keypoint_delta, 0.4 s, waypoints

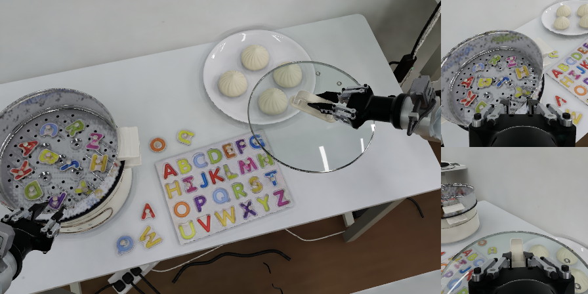R 201 819 485, -79 46 40, 45 1 89, 20. L -319 814 246, 9 74 67, 93 17 -32, 26. Camera 1071, 0 91 42, 100 0 0

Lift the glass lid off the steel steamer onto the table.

R630544517528503555516502514 L467474557491546412501556417
